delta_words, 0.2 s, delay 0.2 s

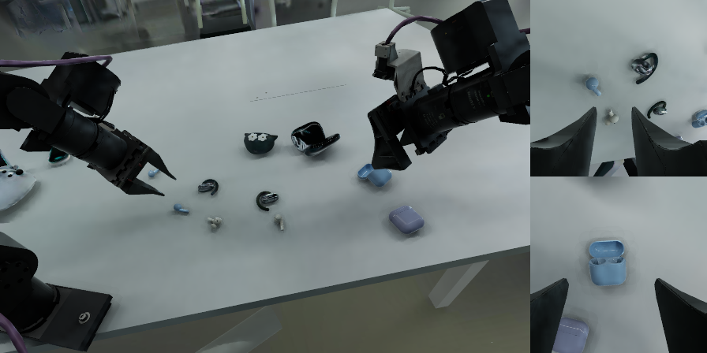R 188 343 391, -45 69 56, 77 -2 64, 83. L -228 357 365, 25 89 37, 60 -44 66, 33. Camera 427, -7 70 71, 99 10 0

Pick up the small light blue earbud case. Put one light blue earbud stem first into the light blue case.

R left 3 down 19 near 7 tipnear 2 ccw 4 tipright 1 open 1 L right 1 down 16 near 7 tipnear 23 ccw 21 tipright 5 open 6
